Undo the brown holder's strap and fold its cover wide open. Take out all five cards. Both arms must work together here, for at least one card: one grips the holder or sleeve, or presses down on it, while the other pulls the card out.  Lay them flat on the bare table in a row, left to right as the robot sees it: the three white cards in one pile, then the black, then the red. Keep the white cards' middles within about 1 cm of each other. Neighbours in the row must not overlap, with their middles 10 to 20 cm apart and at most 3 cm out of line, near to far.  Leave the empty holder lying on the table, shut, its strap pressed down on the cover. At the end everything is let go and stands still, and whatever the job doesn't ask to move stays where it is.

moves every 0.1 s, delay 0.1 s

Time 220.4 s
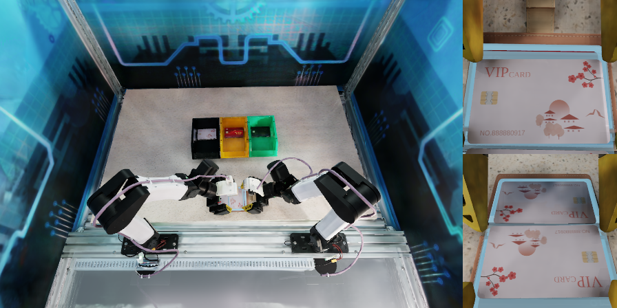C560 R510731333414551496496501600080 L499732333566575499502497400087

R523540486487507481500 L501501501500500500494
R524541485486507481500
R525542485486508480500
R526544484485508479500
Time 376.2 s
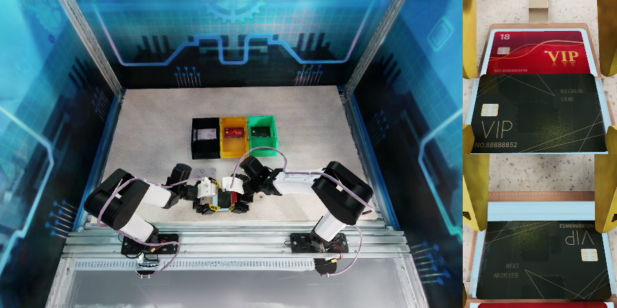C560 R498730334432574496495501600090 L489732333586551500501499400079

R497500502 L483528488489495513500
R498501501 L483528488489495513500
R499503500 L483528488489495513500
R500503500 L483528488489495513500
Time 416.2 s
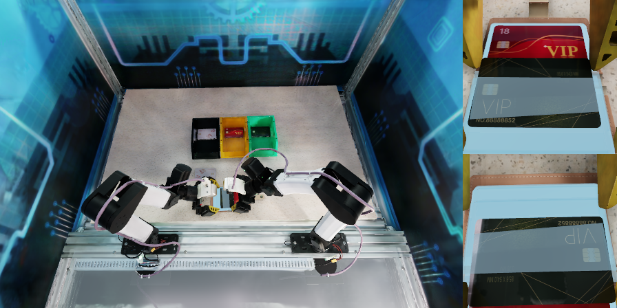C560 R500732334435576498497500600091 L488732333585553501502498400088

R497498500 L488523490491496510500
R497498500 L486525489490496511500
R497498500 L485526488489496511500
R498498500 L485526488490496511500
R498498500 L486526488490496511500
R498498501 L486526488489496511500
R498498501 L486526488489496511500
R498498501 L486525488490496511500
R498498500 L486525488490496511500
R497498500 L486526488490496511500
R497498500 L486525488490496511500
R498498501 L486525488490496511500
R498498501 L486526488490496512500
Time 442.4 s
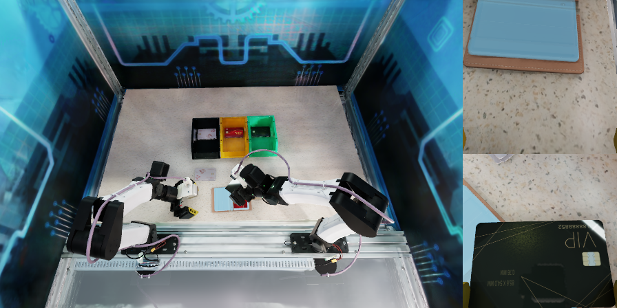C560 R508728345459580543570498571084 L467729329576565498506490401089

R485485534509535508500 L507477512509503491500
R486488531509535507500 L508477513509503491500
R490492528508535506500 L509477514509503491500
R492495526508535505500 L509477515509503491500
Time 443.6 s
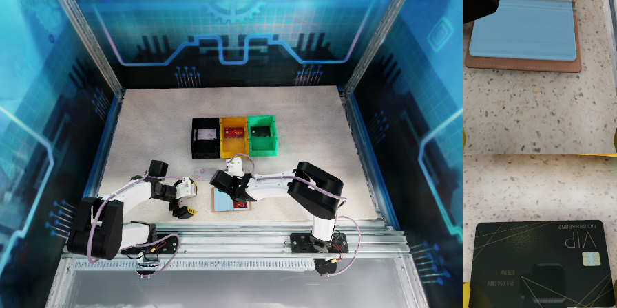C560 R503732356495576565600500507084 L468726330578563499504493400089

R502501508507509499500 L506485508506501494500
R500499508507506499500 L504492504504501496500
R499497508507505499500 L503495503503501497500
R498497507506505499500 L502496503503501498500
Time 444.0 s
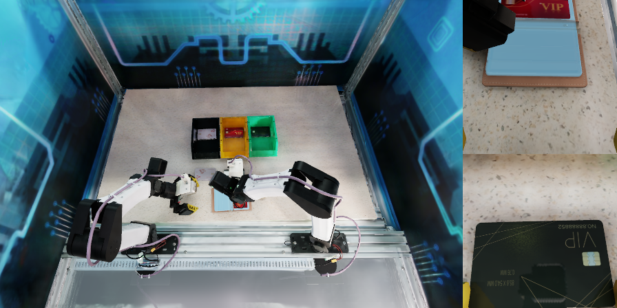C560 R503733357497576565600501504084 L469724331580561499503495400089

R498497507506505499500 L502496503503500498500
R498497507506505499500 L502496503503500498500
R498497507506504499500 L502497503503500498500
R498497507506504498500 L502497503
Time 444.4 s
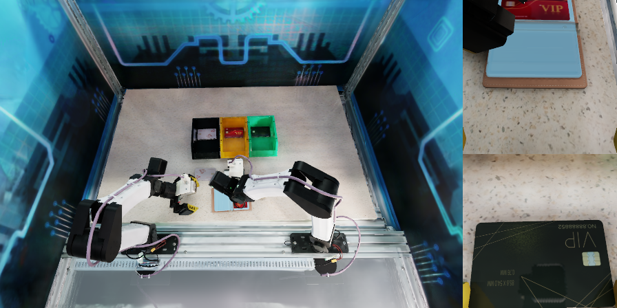C560 R503733357497576565600501504084 L469724331580560500503496400089

R498497507506504498500 L502497503
R498497507506504498500 L502498503
R498497507506504498500 L502498503
R498497507506504498500 L502497503
R499497506506503499500 L502498503
R500495505505503499500 L502498502
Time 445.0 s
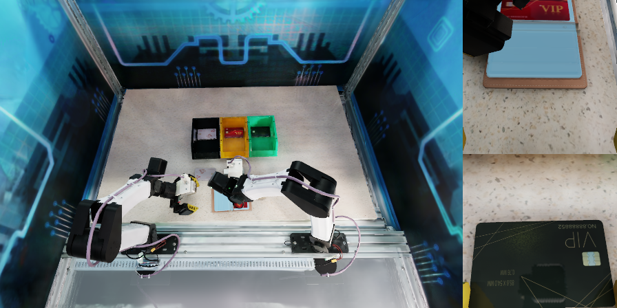C560 R503733357499574567600500502084 L469724331580560500503496400089

R500496504504502500500 L502498503
R499497503503502500500 L502498502
R499498503 L502498502
R499498502 L502498502
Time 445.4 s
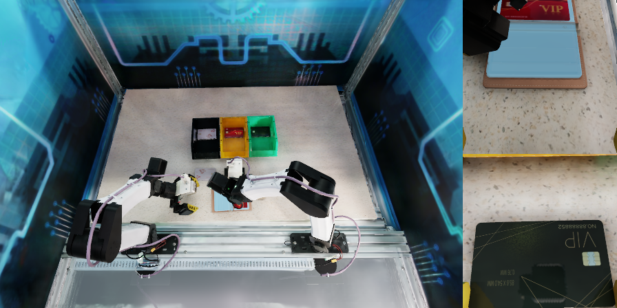C560 R503733358500573569600499501084 L469724331580560500503496400089

R499498502 L502498502
R499498502 L502498502
R499498502 L501498502
R499498502 L501499501
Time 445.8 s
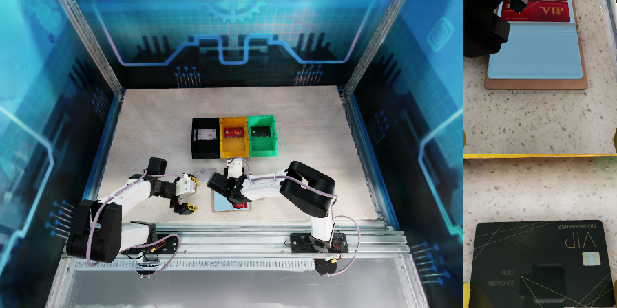C560 R503733358500573569600499501084 L469723332580560500503497400089

R500498502
R500499501
hold
hold
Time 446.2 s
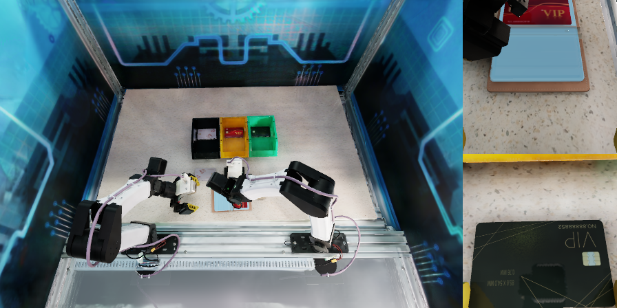C560 R503732358500572569600499500084 L469723332581559500502497400089

R500500501500500500514
R500499501500500500506
hold
L500501499
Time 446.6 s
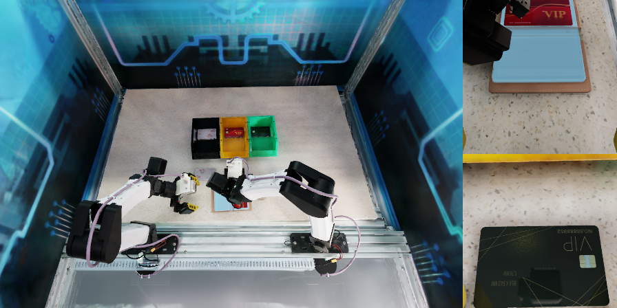C560 R503732358500572569600499500090 L469723332581559501502498400089

hold
hold
R500491500
R500483500
R500475500
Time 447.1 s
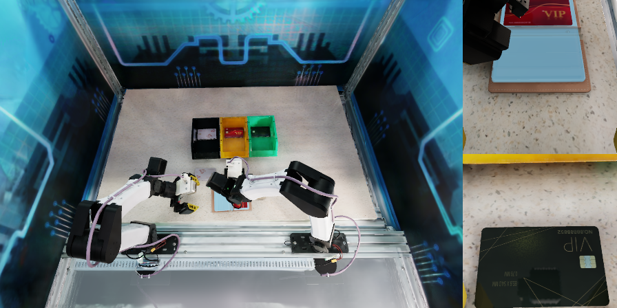C560 R503732358501572569600498500090 L469723332581559501503498400089

R500469499
R501464499
R500460499501500503500
R504463493502496503500
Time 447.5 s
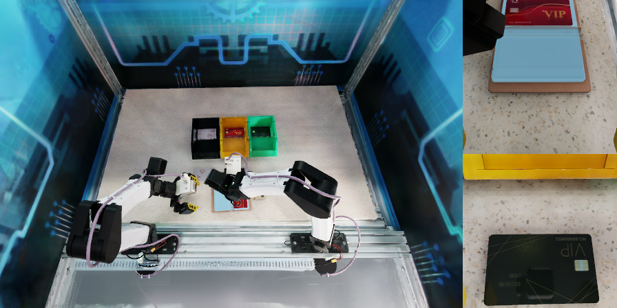C560 R502724359501572569600498500090 L469723332581559501503497400089

R509468487502492503500
R511477483502484503500
R512487483502478502500
R506494485502473504500
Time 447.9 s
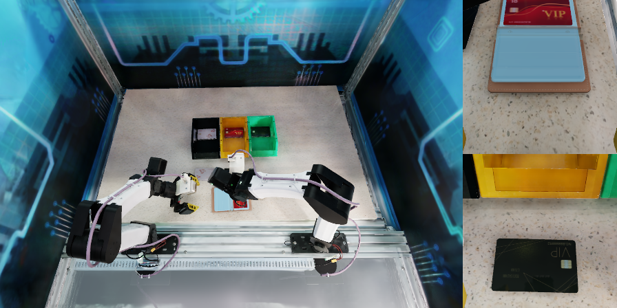C560 R507718355495571571600498509090 L469723332581559501503497400089

R498495487502470506500
R493493488502468509500
R492490490503468510500
R491490489504467510500
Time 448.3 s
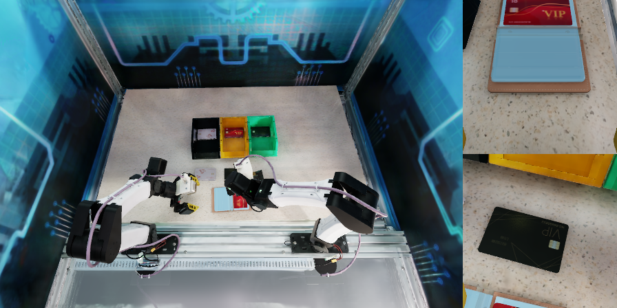C560 R511720350475571566593499537090 L469723332581559501503497400089

R489489487504466511500
R489490486504466511500
R489489485504465511500
R488489484505464511500 L512499500499500501500
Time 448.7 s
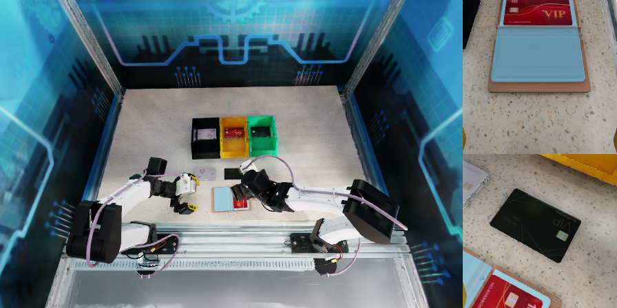C560 R513721347459570558582501557090 L469723332581559501503497400089

R488488482506464512500 L525498501499500503500
R488488482506466512500 L537499503500500506500
R488487482506468512500 L540501510502496509500
R487486483506470512500 L540502516503493511500
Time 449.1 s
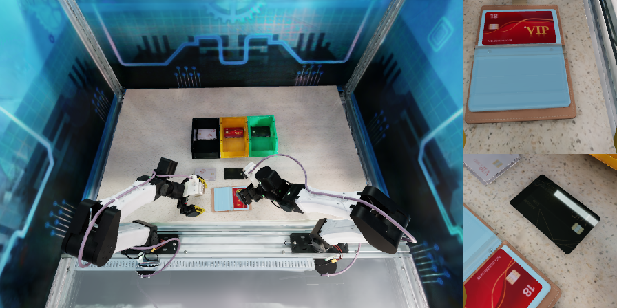C560 R515722345444568547566504575090 L479723328579561493495494400089

R488486482506469512500 L540502522503491511500
R490487482506470512500 L538501527504490510500
R491487483506472512500 L533498529506490508500
R491488481507471512500 L528498527507491506500
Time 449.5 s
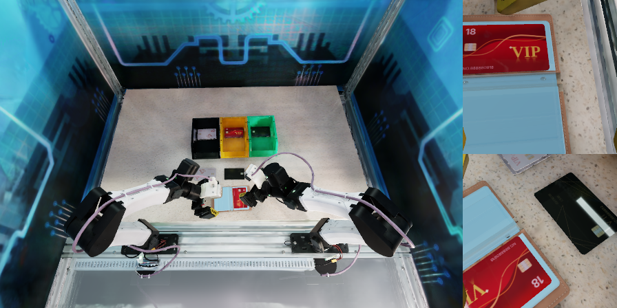C560 R515723342432566533548506588090 L492725328571569492497491400089

R492489481506472512500 L524499525507492506500
R493492481506473511500 L521499523507493505500
R493493483505478510500 L516497521507494503500
R493495482504477510500 L514497520507495502500
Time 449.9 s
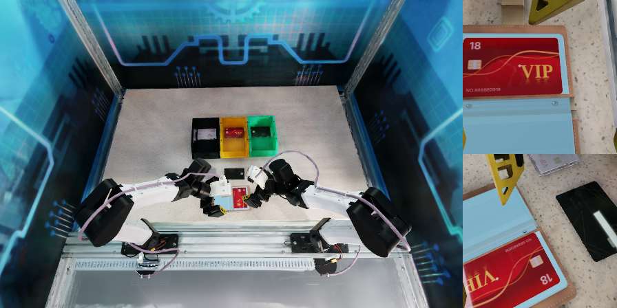C560 R515723341426563523534505594090 L496727329568573494500491400089

R494496482504476510500 L514498519507496502500
R496497483504475510500 L516498519507496502500
R495495484505474511500 L516497518507497501500
R494493485505473511500 L514496519507497501500
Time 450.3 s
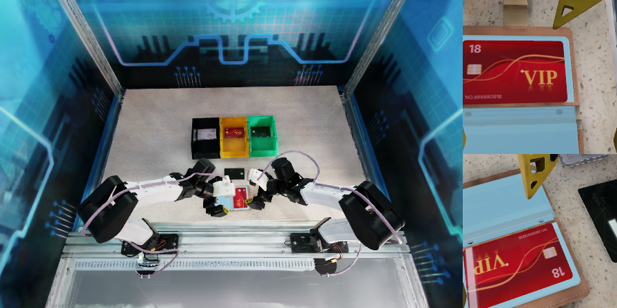C560 R516726338422561512519506598090 L498728329566575494501491400089

R493492486505473511500 L513496519507497500500
R492489488505478511500 L512495518507497500500
R493488488503484511500 L510495516507497500500
R494487488502488510500 L510494516507497500500
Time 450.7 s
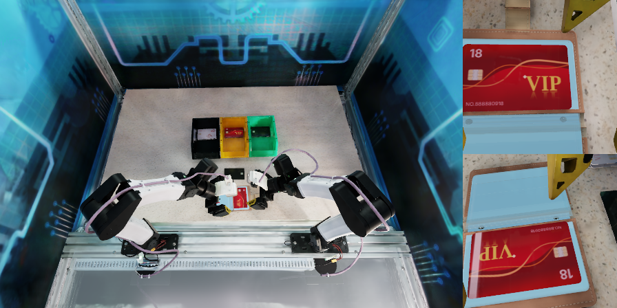C560 R516727337420560501503503600090 L499729329566575494502491400089

R495486490501491509500 L509494517507497499500
R495487492500493509500 L509493517507497499500
R495487492500493509500 L509493517507497499500
R495487493500494509500 L509494517507497499500
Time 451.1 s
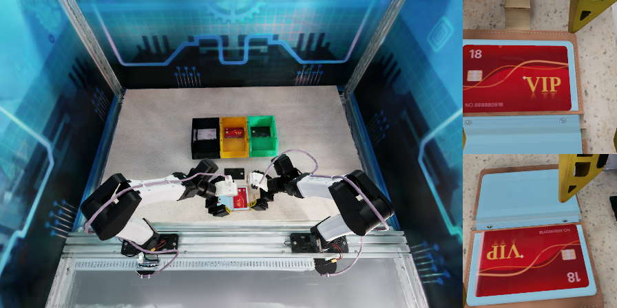C560 R516727336419559499501502600090 L499729329566575494502491400089

R496487493500494508500 L509494517507497499500
R496487494500494508500 L509494517507498499500
R496487493500494508500 L508494516507498500500
R495487494500494508500 L508494516507498500500
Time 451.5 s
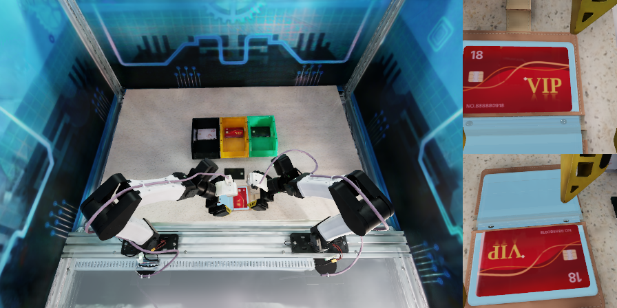C560 R516727336419559499500502600090 L499728330566575495502491400089

R495487494500494508500 L508494516507498500500
R495487494500494509500 L508494516507498500500
R495487494500494508500 L508495516507498500500
R496487493500494508500 L507496513506498500500
R496487494500494508500 L504498508504499500500
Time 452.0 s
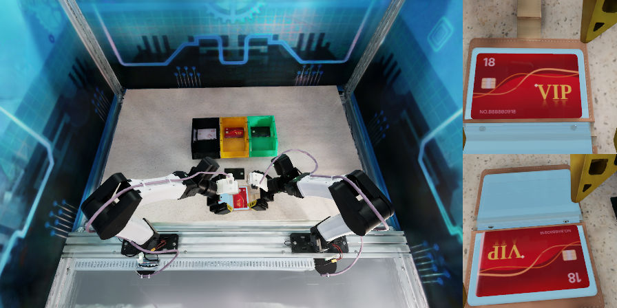C560 R516727336419559499500502600090 L500727332566575498504494400089

R495487494500494508500 L503499506503499500500
R495487494500494509500 L503499505
R495487494500495509500 L503499505
R495487493500495508500 L503499505
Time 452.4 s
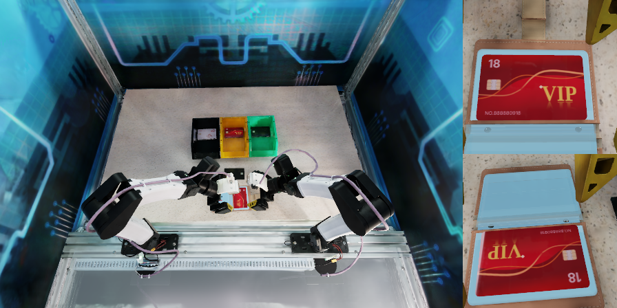C560 R516727336419559499500502600090 L500727332566575499504495400089

R495487494500495508500 L503499505
R496488494500495508500 L503499505
R495487494500495508500 L502498504
R495487494500495508500 L502498503
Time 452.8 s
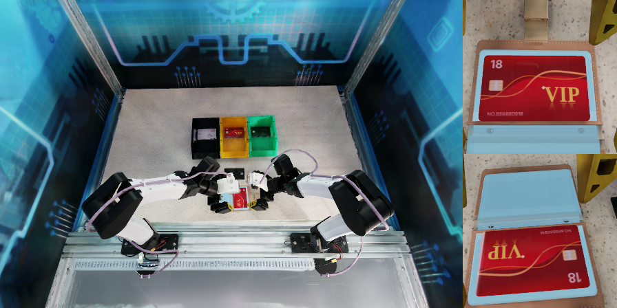C560 R516727336419559499500502600090 L501728333566576500504496400089

R495487494500495508500 L502498502
R495487494500495508500 L502498502
R495487494500495508500 L501498501
R496488494500495508500 L501499501
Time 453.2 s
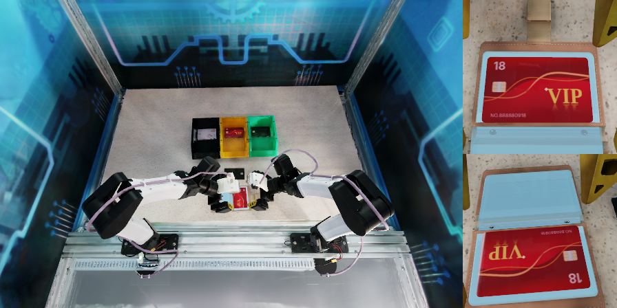C560 R515727336418558497499503600090 L501727333566575500504497400089

R496489495500495507500
R497491497501496506500
R497492497502497505500
R498493498502497504500
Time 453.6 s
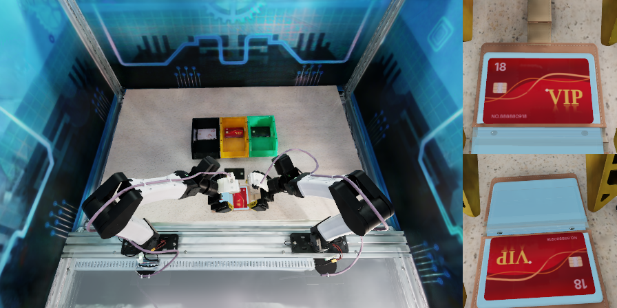C560 R515726335417556496497504600090 L501727334566575501504497400089

R498493498502498504500
R498494498501498504500
R497499499502497506500 L504503501501500501500
R497503499503497507500 L507506501502500502500
R497505498503497506500 L507505502
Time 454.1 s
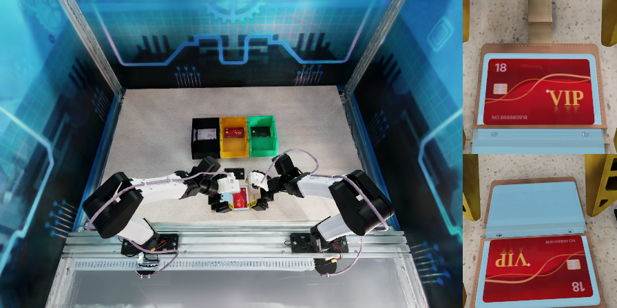C560 R514726337416554497497501600090 L502729333565576500503498400089

R499508495502497506500 L506504503502499502500
R499507495503497506500 L506503504502499502500
R499509495503497506500 L507504503502499503500
R499507495502497505500 L506504502
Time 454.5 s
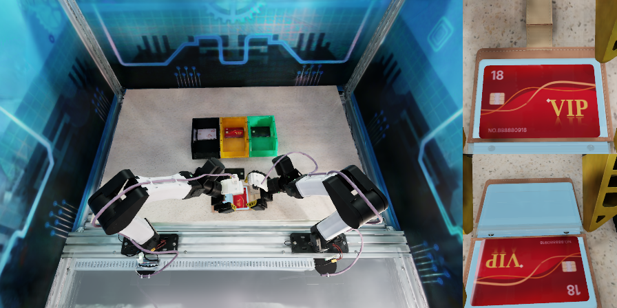C560 R514729337414551497496499600090 L504730334563578502503500400089

R500505495501497504500 L502504502
R500503494500498504500 L500504502499498502500
R501504493499498503500 L499504501
R502505491498498502500 L499504501
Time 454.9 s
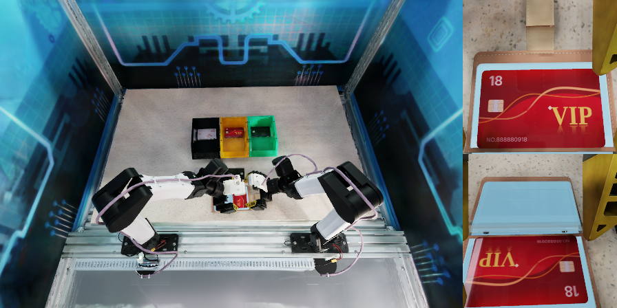C560 R514729337413550498496498600090 L505731334562579502504500400089

R502504491498498502500 L498503500
R502503491498498502500 L499502500
R502504491498498502500
R502504491498498501500
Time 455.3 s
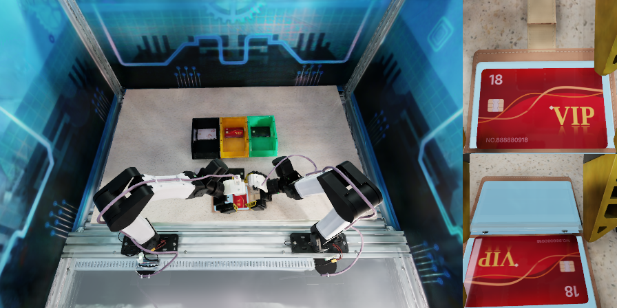C560 R514729337413550498496497600090 L505731334561579502504500400089

R502504491497498501500
R502504491497498501500
R502504491497498501500
R502504491497498501500
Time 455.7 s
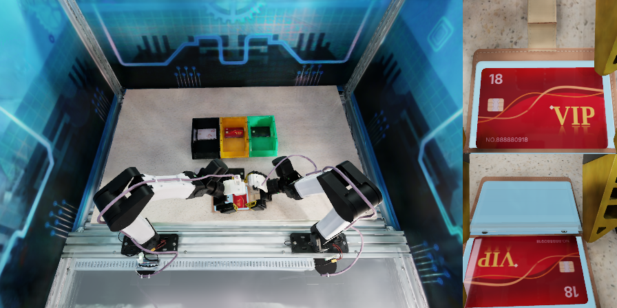C560 R514729337413550498496497600090 L505732334561579502504499400089

R502504491497498501500
R502504491497498501500
R502503492498498501500
R502502494
